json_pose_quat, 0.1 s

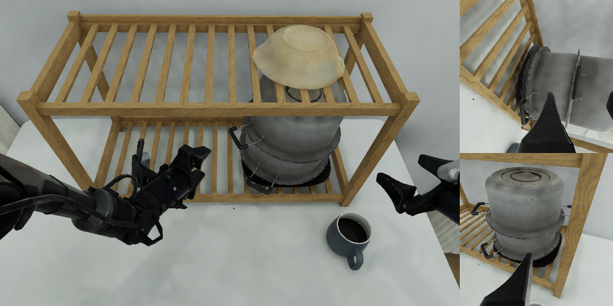R 318 -341 274, 86 38 -34, 40 -92 0, 96. L 388 46 213, 79 -49 -37, 30 -23 93, 57. Camera 7 -1 742, 61 -3 -79, -3 -100 1
{"right": {"position": [0.318, -0.341, 0.274], "rotation": [0.119, -0.802, -0.167, -0.562], "gripper": 0.096}, "left": {"position": [0.388, 0.046, 0.213], "rotation": [0.483, 0.732, 0.389, 0.282], "gripper": 0.057}}

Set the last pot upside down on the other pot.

{"right": {"rotation": [0.118, -0.801, -0.168, -0.562], "gripper": 0.097}, "left": {"position": [0.382, 0.049, 0.226], "rotation": [0.486, 0.721, 0.399, 0.290], "gripper": 0.060}}
